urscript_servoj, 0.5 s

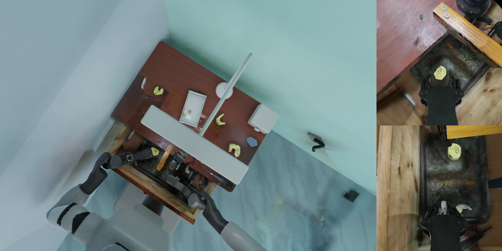R joints 71 41 -123 -113 50 28 2, 228 -31 -104, 1 49 -87, 100 -1 0, 23. L joints 35 23 -1 -124 16 41 -46, 273 176 -82, 41 -41 -82, -71 -70 -1, 62. Camera 450 41 1199, 5 3 -100, 54 -84 0
servoj([1.2459, 0.7241, -2.1504, -1.9766, 0.8766, 0.4957, 0.0386]) # right
rq_move(174) # right
servoj([0.6141, 0.4079, -0.0244, -2.1712, 0.2739, 0.7118, -0.8093]) # left
rq_move(35) # left

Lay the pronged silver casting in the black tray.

servoj([1.1750, 0.6943, -2.1349, -1.8953, 0.8299, 0.4646, 0.0491]) # right
rq_move(255) # right
rq_move(37) # left
